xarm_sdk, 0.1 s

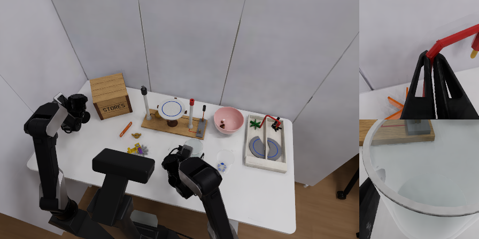R 344 -142 60, 92 -20 -33, -19 -98 6, 84. L 396 541 122, 26 95 -19, 96 -27 -2, 7. Camera -138 -195 965, 57 14 -81, 24 -97 0
right.set_servo_cartesian([344.2, -141.9, 60.1, 170.4, -70.5, -1.9])
right.set_gripper_position(727)
left.set_servo_cartesian([396.5, 541.2, 122.2, -174.8, -79.1, 69.2])
left.set_gripper_position(63)

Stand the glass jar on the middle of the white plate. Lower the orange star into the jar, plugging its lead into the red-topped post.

right.set_servo_cartesian([364.3, -123.9, 124.6, 180.1, -72.2, -8.1])
right.set_gripper_position(378)
left.set_servo_cartesian([397.5, 509.2, 164.6, -179.7, -79.6, 66.3])
left.set_gripper_position(0)
